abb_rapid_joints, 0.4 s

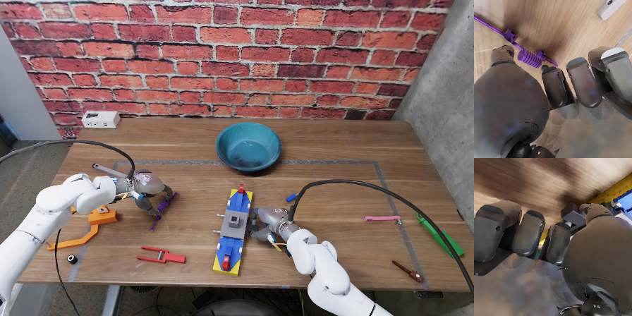R joints -53 -40 -40 -121 -42 -35 17, 490 -35 32, 9 47 -88, -99 16 -2, 19, tips -18 -142 245, -16 -170 246, -3 -137 150, 18 -140 143, 34 -151 127. L joints 33 59 30 -84 44 -30 -11, 563 279 47, 0 -1 -100, 94 -35 1, 52, tips -51 135 240, -50 196 239, -19 146 142, 0 150 131, 19 159 122. Camera 41 8 890, 66 1 -75, 2 -100 0
T_ROB_R: MoveAbsJ [-52.6,-40.4,-40.1,-120.9,-42.4,-35.5,17.4], vmax, fine, tool0;
T_ROB_R: g_MoveTo 19.1;
T_ROB_R: Set_thumb [-17.6,-141.6,245.1];
T_ROB_R: Set_index [-15.8,-169.8,246.0];
T_ROB_R: Set_middle [-3.4,-137.1,150.1];
T_ROB_R: Set_ring [18.2,-140.3,142.8];
T_ROB_R: Set_little [34.3,-151.4,126.6];
T_ROB_L: MoveAbsJ [33.0,58.6,30.2,-84.4,43.9,-30.0,-11.0], vmax, fine, tool0;
T_ROB_L: g_MoveTo 52.2;
T_ROB_L: Set_thumb [-50.7,135.3,239.7];
T_ROB_L: Set_index [-49.9,196.4,239.2];
T_ROB_L: Set_middle [-19.1,145.8,141.9];
T_ROB_L: Set_ring [0.0,150.1,131.3];
T_ROB_L: Set_little [18.9,158.8,122.1];

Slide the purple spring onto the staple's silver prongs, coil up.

T_ROB_R: g_MoveTo 0.0;
T_ROB_R: Set_thumb [-17.5,-141.5,245.2];
T_ROB_R: Set_index [-15.6,-169.3,245.8];
T_ROB_R: Set_middle [-3.4,-137.2,150.0];
T_ROB_L: MoveAbsJ [31.6,57.4,31.4,-82.5,45.6,-31.4,-10.2], vmax, fine, tool0;
T_ROB_L: g_MoveTo 51.6;
T_ROB_L: Set_thumb [-50.5,135.7,239.7];
T_ROB_L: Set_index [-49.7,195.9,239.2];
